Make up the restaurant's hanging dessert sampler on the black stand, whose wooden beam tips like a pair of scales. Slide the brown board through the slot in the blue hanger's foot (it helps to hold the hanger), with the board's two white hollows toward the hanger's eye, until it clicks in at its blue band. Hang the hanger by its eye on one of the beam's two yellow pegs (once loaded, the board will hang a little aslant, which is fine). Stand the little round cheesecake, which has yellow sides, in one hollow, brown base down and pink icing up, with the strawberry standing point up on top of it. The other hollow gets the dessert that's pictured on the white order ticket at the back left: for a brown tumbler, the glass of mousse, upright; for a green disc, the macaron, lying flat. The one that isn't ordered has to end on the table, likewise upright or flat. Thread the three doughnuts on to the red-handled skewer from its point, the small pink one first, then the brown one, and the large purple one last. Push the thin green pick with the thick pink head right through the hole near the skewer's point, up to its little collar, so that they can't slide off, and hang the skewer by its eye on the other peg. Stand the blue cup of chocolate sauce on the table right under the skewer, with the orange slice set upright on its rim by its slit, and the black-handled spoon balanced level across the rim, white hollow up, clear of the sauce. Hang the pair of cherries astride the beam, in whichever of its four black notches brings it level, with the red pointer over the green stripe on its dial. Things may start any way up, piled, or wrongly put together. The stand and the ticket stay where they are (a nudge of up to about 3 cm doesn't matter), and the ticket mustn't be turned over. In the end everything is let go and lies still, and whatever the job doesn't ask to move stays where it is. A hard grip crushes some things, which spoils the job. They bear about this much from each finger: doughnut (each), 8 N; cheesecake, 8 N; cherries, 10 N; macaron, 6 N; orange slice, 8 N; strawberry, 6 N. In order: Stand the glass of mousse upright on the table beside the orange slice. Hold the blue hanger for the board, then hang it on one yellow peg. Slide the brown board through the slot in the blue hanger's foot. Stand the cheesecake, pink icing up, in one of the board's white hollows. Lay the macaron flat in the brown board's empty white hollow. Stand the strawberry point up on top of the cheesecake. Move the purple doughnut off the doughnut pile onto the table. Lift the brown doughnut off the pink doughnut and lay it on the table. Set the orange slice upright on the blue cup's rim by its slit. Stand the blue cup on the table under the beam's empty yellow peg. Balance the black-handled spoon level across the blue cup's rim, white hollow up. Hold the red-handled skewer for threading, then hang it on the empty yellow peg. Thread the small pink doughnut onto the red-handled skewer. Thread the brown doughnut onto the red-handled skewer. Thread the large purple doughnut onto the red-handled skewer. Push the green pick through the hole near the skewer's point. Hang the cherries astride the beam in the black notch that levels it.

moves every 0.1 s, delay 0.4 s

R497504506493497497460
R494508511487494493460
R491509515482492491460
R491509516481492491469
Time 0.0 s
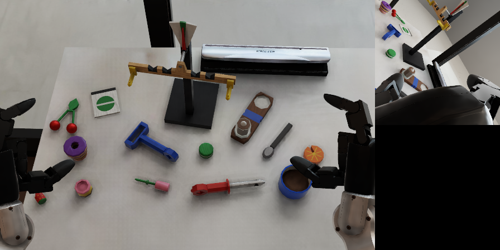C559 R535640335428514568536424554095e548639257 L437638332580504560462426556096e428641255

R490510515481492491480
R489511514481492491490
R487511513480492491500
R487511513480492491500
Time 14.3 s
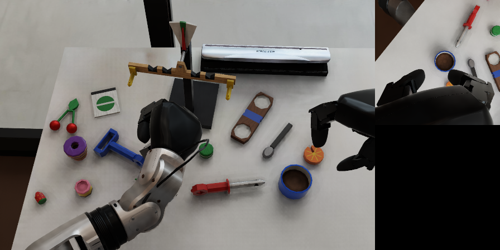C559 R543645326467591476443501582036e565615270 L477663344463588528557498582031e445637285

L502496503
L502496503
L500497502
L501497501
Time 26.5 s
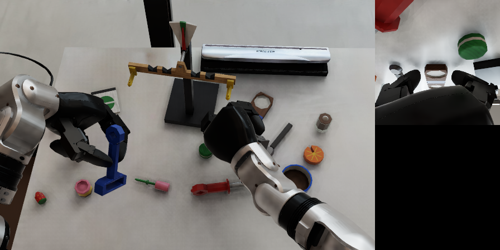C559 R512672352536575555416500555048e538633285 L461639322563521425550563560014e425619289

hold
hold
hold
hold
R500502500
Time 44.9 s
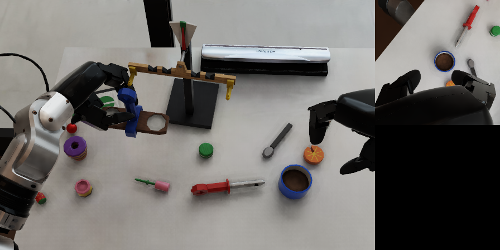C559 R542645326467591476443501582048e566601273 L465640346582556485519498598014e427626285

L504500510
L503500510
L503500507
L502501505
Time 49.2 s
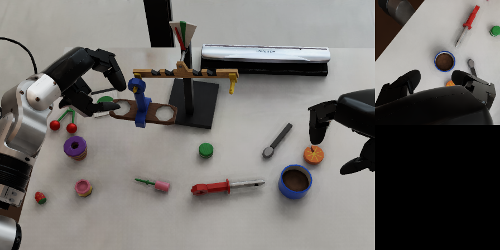C559 R542645326467591476443501582048e566601273 L459641351580558483521500598027e427623288

L481514476507507512500
L482515478507508511500
L482517480506508511500
L481518481505507511500
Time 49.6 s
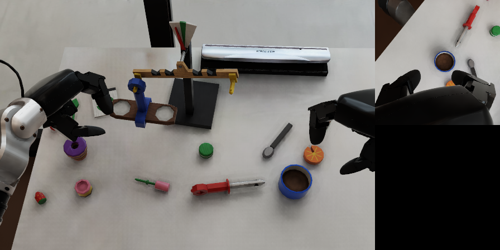C559 R542645326467591476443501582048e566601273 L452646340570569480530497595027e420624279

L486512487504504508500
L489512490502504506500
L491512491501504506500
L490514491501503506500
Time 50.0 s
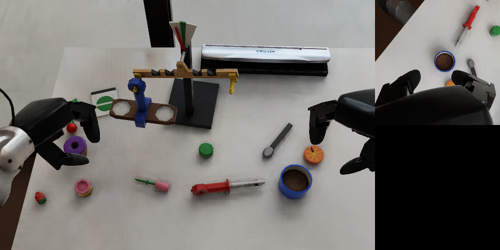C559 R542645326467591476443501582048e566601273 L447652333560577478539496592027e416624272

L490513491500502505500
L491511493500502504500
L492509494500502504500
L492509494499501504500
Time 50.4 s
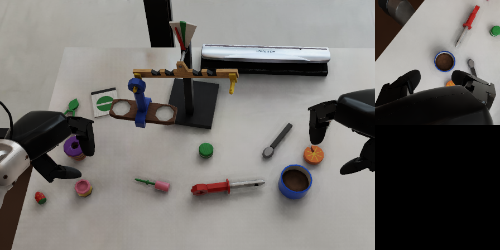C559 R542645326467591476443501582048e566601273 L444656329552582477545496589027e414623269

L492509494499501504500
L492509494499501504500
L492508495
L494505496
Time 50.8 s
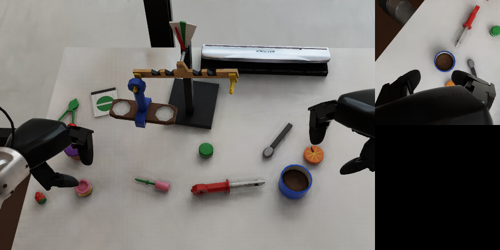C559 R542645326467591476443501582048e566601273 L443659327547585476549497587027e414623268

L494504497
L495503498
L495502498
L495502499
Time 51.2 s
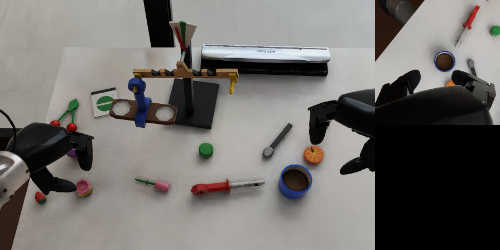C559 R542645326467591476443501582048e566601273 L442661326544586475551499586027e414623267

L495502499
L496501499
L498501499
L499499501
L499499501
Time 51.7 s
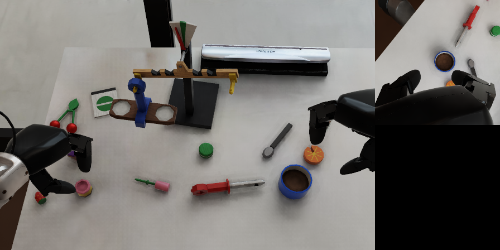C559 R542645326467591476443501582048e566601273 L441661325544586474551499586027e413623267

hold
hold
hold
hold
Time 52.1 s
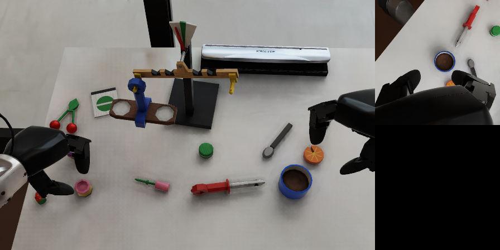C559 R542645326467591476443501582048e566601273 L441662325544586474550500586027e413623267

L501507499500500500512
L503513499500500500512
L503516498500500500510
L503516496499500500508
L503513497499500500506
L503512497499501500506
L503511497499501500505
L504510497499501500505
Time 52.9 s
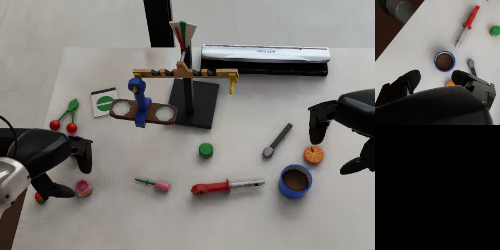C559 R542645326467591476443501582048e566601273 L441665325544586476549499587033e414625267

L504510498499501500505
L503508498499501500505
L503505498499501500505
L503502498
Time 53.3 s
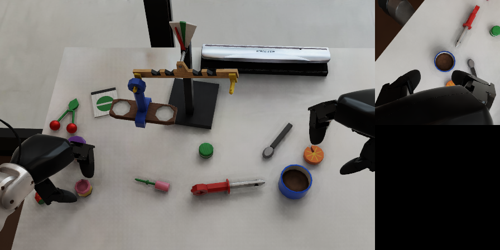C559 R542645326467591476443501582048e566601273 L441668325544586476549499587034e415626267

L504502498
L504502498
L503501499
L502501499
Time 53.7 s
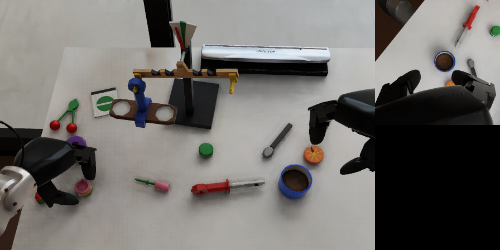C559 R542645326467591476443501582048e566601273 L441670324544586476549500587035e416627267

hold
hold
hold
L501500500500500500495
L501500500500500500495
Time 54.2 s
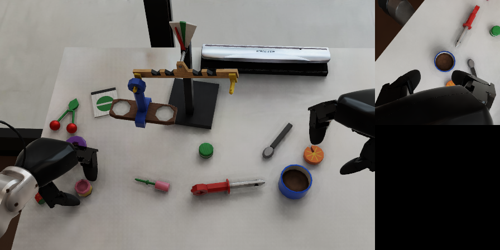C559 R542645326467591476443501582048e566601273 L442670324544586475550500587035e416627267

L500500500500500500495
L500500500500500500495
L500500500500500500495
L499500500500500500495
L500500500500500500495
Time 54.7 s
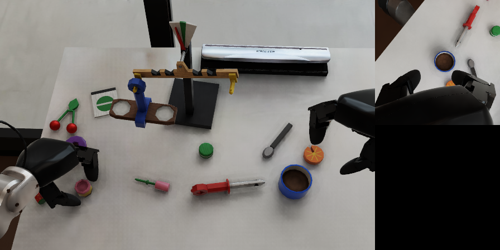C559 R542645326467591476443501582048e566601273 L442670324544586475550500587034e416627267

L500500500500500500495
L499500500500500500495
L500500500500500500495
L500500500500500500495
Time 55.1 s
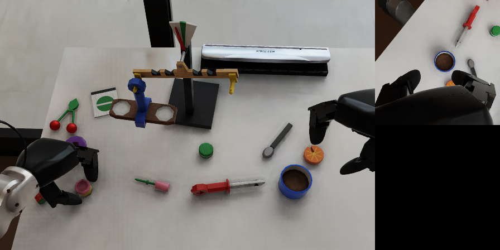C559 R542645326467591476443501582048e566601273 L442670324544586475550500587030e416627267

L500500500500500500495
hold
hold
L500500500500500500509
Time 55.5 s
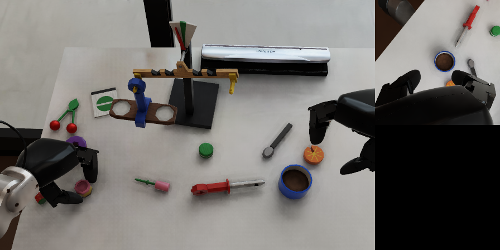C559 R542645326467591476443501582048e566601273 L442670324544586475550500587026e416627267

hold
hold
hold
L498487500
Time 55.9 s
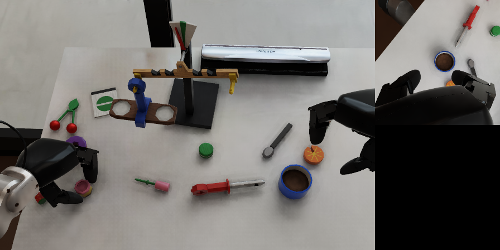C559 R542645326467591476443501582048e566601273 L442670324544586475550500587026e416627267

L496474501
L496461508500499498500
L496456515500498496500
L500456523500497494500
L503458528499497494500
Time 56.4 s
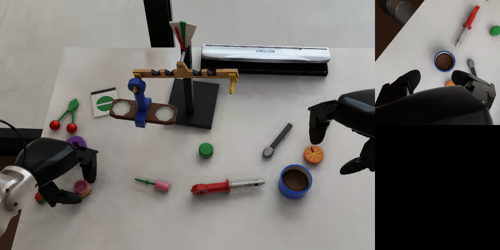C559 R542645326467591476443501582048e566601273 L442669324542587474551501586026e415626267

L509465533498496493500
L513472534497495493500
L518483532496495493500
L519491528496495495500
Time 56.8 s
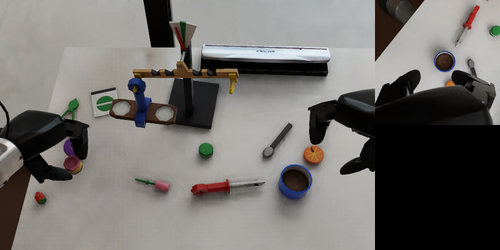C559 R542645326467591476443501582048e566601273 L441654330545586475550499586026e414621271

L518495525497496496500
L509498515498497498500
L508502511
L510503510499498499500
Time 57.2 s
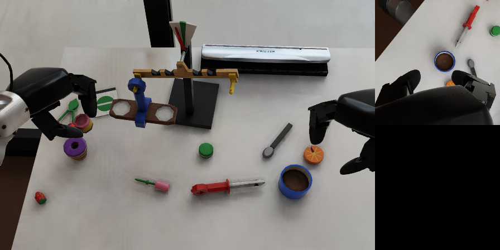C559 R542645326467591476443501582048e566601273 L449643344554580476546495589026e419619283

L513503511
L510502510
L509501508500499499500
L508501507
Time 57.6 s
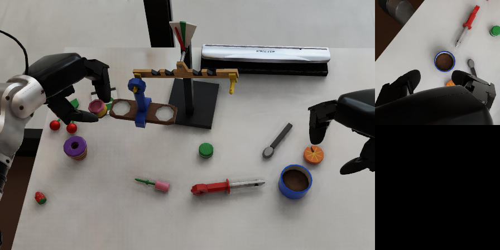C559 R542645326467591476443501582048e566601273 L454643349557578475544496590026e424619288

L507500506
L507500506
L507500506
L507500506501500499500
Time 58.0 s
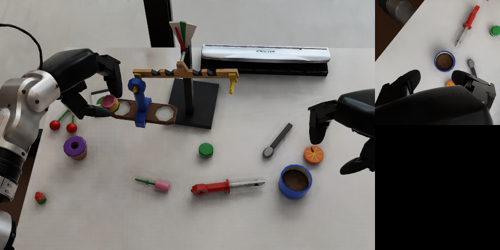C559 R542645326467591476443501582048e566601273 L457644351559577475543496590026e427620290

L504499504
L503498502
L502497502
L502496502
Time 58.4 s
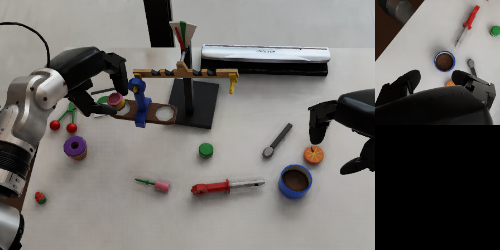C559 R542645326467591476443501582048e566601273 L459645353559577476542496591026e429620292

L502497501
L503497501
L503497501
L502498501
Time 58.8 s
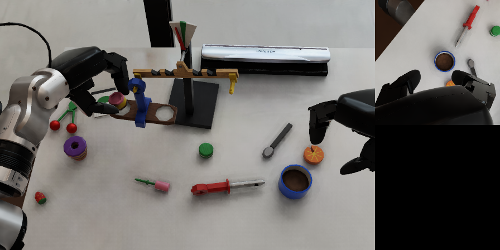C559 R542645326467591476443501582048e566601273 L459646353560576476542496591026e430620292

hold
hold
hold
hold
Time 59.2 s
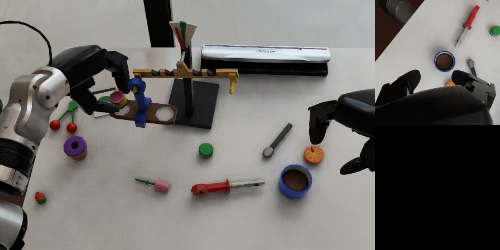C559 R542645326467591476443501582048e566601273 L459645353560576476542495591026e430619293

L499505500501500501500
L499509500502500500500
L499509500
L499510499
L498509499
L498508499
L497507499
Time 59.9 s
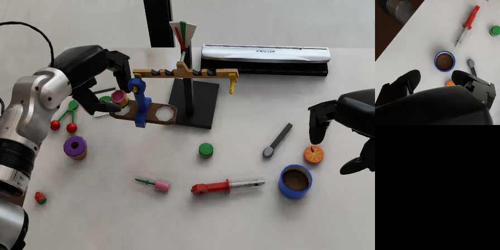C559 R542645326467591476443501582048e566601273 L460646354560577478543493590026e430620293

L497506499500500502500
L497505499500500504500
L500506498500500504500
L503506498500499503500
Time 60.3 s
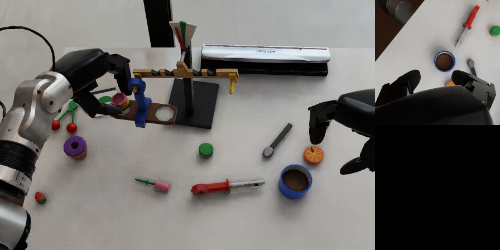C559 R542645326467591476443501582048e566601273 L460648354560577478543493590026e431620293

L504506498
L503505499
L500504499
L499503499
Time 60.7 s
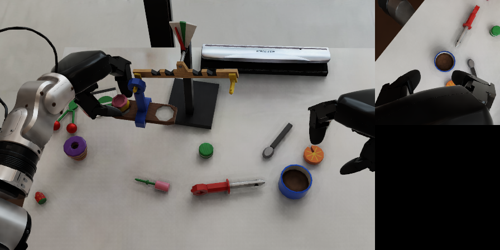C559 R542645326467591476443501582048e566601273 L460649354557579478543493590026e431621293

L498503499
L498503499
L498503499
L498502499
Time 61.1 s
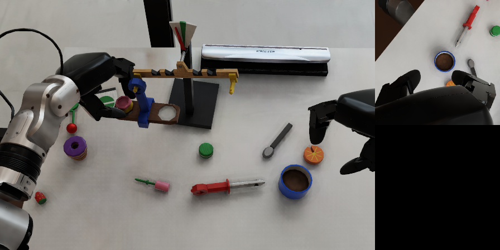C559 R542645326467591476443501582048e566601273 L461650354557580479543493590026e431621292

L499501499
hold
hold
hold
R500500500500500500489 L499500500500500501516
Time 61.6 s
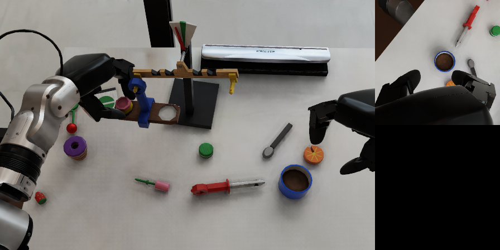C559 R542645326467591476443501582048e566601273 L461650353557580479543494590026e431621292

R500500500500500500489 L499500500500500500516
R500500500500500500494 L500500500500500500510
L500500500500501500508
L500500500500501500507
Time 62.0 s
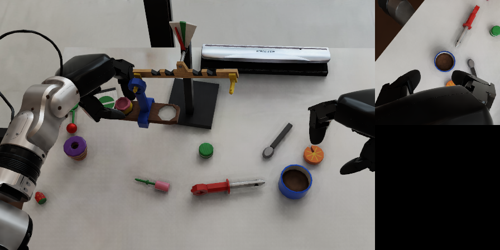C559 R542645326467591476443501582048e566601273 L461650353557580479542494590026e431622292

L500500500500500500506
L501499500500500500505
L501499500500500500505
L500500500500500500505
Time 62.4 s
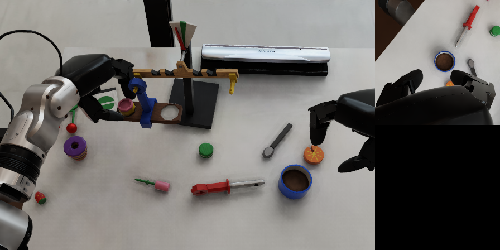C559 R542645326467591476443501582043e566601273 L461651353556580478543494590032e431622292

L500500500500500500505
R487505498506495498500 L491490504
R475510496512491495500 L481481508
R469513495515489493500 L475484495503503503500
